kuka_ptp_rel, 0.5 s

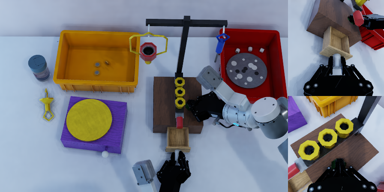R joints 47 30 -52 -80 33 40 26, 566 -22 67, 43 61 -66, 82 -57 1, 0. L joints 10 14 41 -107 -42 -5 32, 424 12 32, 92 -23 -33, 0 -82 58, 17. Camera 97 94 1056, 44 1 -90, 3 -100 0

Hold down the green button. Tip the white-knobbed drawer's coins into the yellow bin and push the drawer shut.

L: PTP_REL {A1 -4.03, A2 -1.50, A3 -1.53, A4 3.10, A5 -2.06, A6 2.00, A7 -0.85}
L: GRIP(0.0)
